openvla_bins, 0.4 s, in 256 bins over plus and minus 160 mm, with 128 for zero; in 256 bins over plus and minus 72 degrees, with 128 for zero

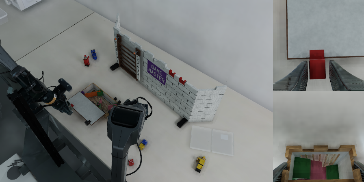R -94 101 1157, -50 8 86, -67 59 -45, 84. L -317 73 1147, 28 34 90, 72 54 -43, 30. Camera 1010, -1 -61 -79

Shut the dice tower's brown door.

128 128 128 128 128 128 111 128 128 128 128 127 128 54
